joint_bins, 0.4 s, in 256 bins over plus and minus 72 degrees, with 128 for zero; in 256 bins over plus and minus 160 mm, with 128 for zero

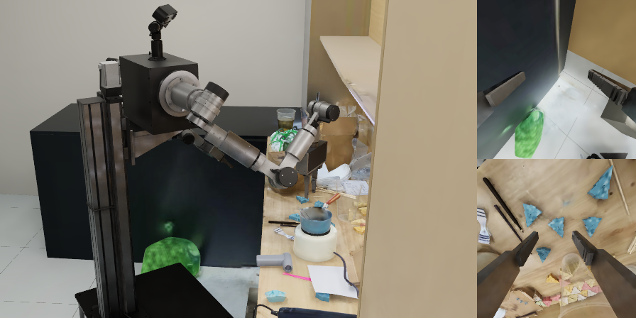R joints 141 -62 -99 -88 35 134 -106, 465 -418 91, 0 0 -100, 90 43 0, 51. L joints -80 -88 103 -100 16 45 -22, 590 401 -86, 72 2 -69, 3 -100 0, 92. Torso joints 620. Base. Head -39 39. Camera -660 -1771 852, 49 80 -34, 85 -52 0

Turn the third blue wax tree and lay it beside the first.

122 128 124 130 128 118 129 139 128 128 128 128 128 128 128 255 128 128 128 128 128 128
